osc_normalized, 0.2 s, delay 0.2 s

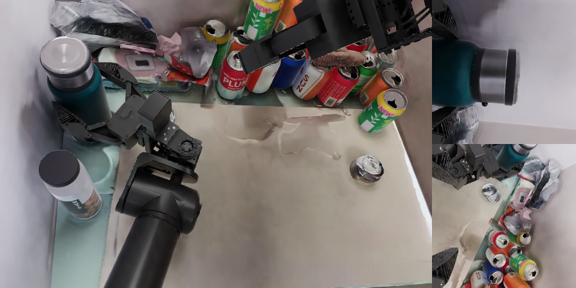R 453 54 350, 39 19 -90, 43 -90 -1, 92. L 537 369 159, 57 82 7, 81 -58 6, 92. Camera 154 203 706, 42 -15 -89, -7 -99 14

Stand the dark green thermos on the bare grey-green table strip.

[0.000, 0.000, 0.000, 0.000, 0.000, 0.000, -0.99, -0.052, -0.064, 0.005, 0.003, -0.002, 0.004, -1.00]
